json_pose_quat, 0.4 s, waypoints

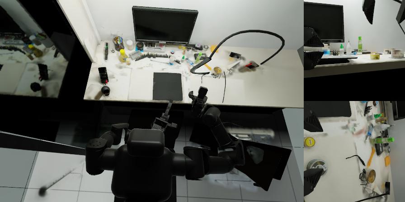R 498 -362 118, 72 -20 -67, -26 -96 0, 77. L 456 -171 37, 95 -33 0, 1 3 -100, 10. Camera -2 -25 1170, 37 1 -93, 5 -100 2
{"right": {"position": [0.498, -0.362, 0.118], "rotation": [0.054, 0.905, -0.121, 0.405], "gripper": 0.077}, "left": {"position": [0.456, -0.171, 0.037], "rotation": [0.419, -0.402, 0.583, -0.568], "gripper": 0.010}}

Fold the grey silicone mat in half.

{"right": {"gripper": 0.078}, "left": {"position": [0.433, -0.171, 0.096], "rotation": [0.414, -0.404, 0.586, -0.568], "gripper": 0.060}}
